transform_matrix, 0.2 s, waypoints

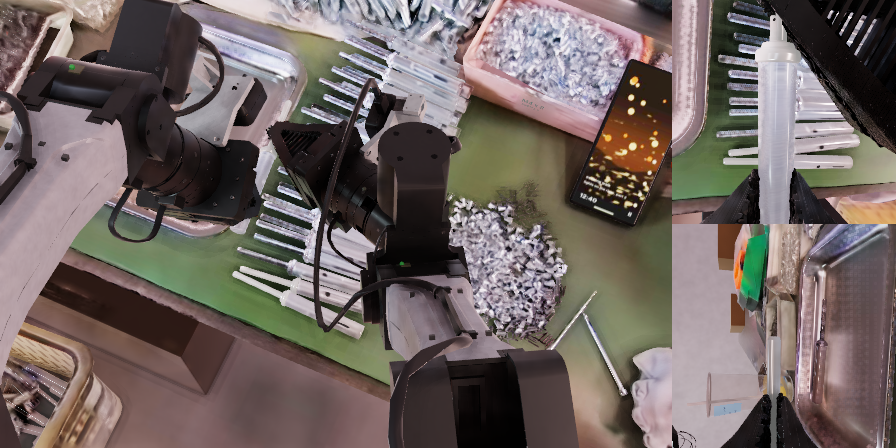R 414 192 118, 33 91 -25, 2 -27 -96, 5. L 332 187 122, 29 -30 -91, 15 -93 35, 15. Camera 74 -32 813, 36 18 -91, 44 -90 0
right matrix: 0.944 0.024 0.330 0.414 -0.312 -0.269 0.911 0.192 0.111 -0.963 -0.246 0.118; gripper: 0.005
left matrix: 0.946 0.147 0.290 0.332 0.235 -0.925 -0.297 0.187 0.224 0.349 -0.910 0.122; gripper: 0.015

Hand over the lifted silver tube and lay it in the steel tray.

right gripper: 0.000
left matrix: 0.947 0.150 0.285 0.332 0.241 -0.916 -0.320 0.184 0.213 0.371 -0.904 0.121; gripper: 0.000
